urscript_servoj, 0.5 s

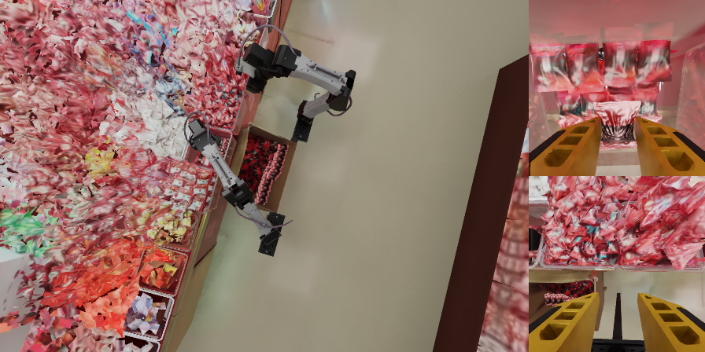R joints -1 70 81 -72 -1 -2, 276 -302 260, 49 2 -87, 3 -100 0, 40. L joints -40 145 141 -80 -1 -39, 393 -21 63, 9 -4 -100, -1 -100 4, 32. Camera 95 114 1182, 2 -7 -100, -96 -29 0
servoj([-0.0249, 1.2207, 1.4209, -1.2599, -0.0190, -0.0368]) # right
rq_move(147) # right
servoj([-0.6929, 2.5384, 2.4553, -1.3967, -0.0181, -0.6825]) # left
rq_move(168) # left

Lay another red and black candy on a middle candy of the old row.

rq_move(148) # right
servoj([-0.7046, 2.5652, 2.4038, -1.3701, -0.0065, -0.6911]) # left
rq_move(175) # left
